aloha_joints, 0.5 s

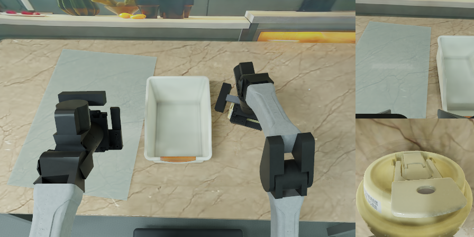R joints 6 136 116 -62 16 -63, 480 -253 46, 17 -26 -95, 91 -33 25, 70. L joints 1 71 71 -41 1 -1, 333 222 229, 75 0 -67, 1 -100 1, 74. Camera 23 17 898, 47 2 -88, 1 -100 -2
[0.012, 1.242, 1.232, -0.719, 0.009, -0.013, 1.00, 0.110, 2.372, 2.025, -1.078, 0.283, -1.103, 0.94]

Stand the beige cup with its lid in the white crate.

[0.012, 1.242, 1.232, -0.719, 0.009, -0.013, 1.00, 0.103, 2.391, 2.043, -1.097, 0.333, -1.074, 0.81]
